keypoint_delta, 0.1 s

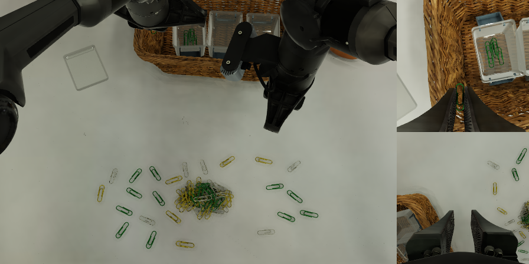R 118 613 345, 0 100 9, -37 8 -92, 22. L -75 591 470, -1 93 38, 98 8 -19, 6. Camera 724, -1 91 43, 100 1 0

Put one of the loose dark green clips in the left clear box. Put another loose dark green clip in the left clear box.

R494512467493501501507499487 L536509520492498504504501496
